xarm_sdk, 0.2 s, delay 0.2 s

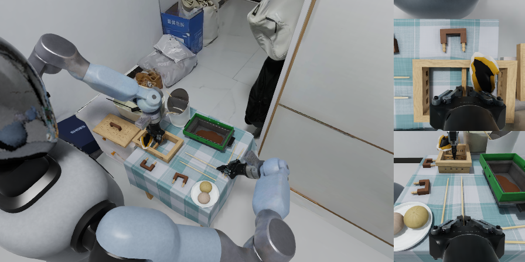R 503 -175 18, 0 76 -65, 100 0 0, 4. L 473 144 27, 0 1 -100, 1 100 1, 10. Camera -26 -387 1001, 53 33 -78, 52 -86 0
right.set_servo_cartesian([503.4, -174.9, 17.9, 179.9, -49.6, 90.0])
right.set_gripper_position(29)
left.set_servo_cartesian([473.3, 144.0, 27.1, 179.6, 0.1, 179.4])
left.set_gripper_position(80)

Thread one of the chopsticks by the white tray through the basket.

right.set_servo_cartesian([504.2, -173.8, 20.0, 179.7, -49.7, 90.4])
right.set_gripper_position(0)
left.set_gripper_position(0)
